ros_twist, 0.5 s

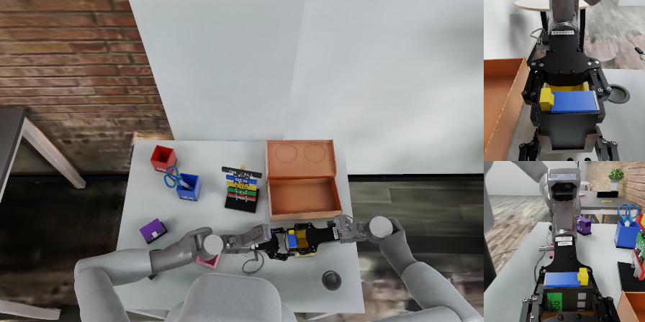R 298 -175 111, -11 98 -16, 99 11 -1, 56. L 297 -165 67, 10 -94 -34, -99 -10 -1, 64. Camera 15 -21 1214, 45 1 -89, 2 -100 0

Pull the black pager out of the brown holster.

right_twist: {linear: {x: -0.001, y: 0.003, z: 0.049}, angular: {x: 0.00, y: 0.00, z: 0.00}}
right_gripper: {position: 0.015}
left_twist: {linear: {x: -0.002, y: -0.002, z: 0.000}, angular: {x: -0.01, y: 0.00, z: -0.01}}
left_gripper: {position: 0.023}
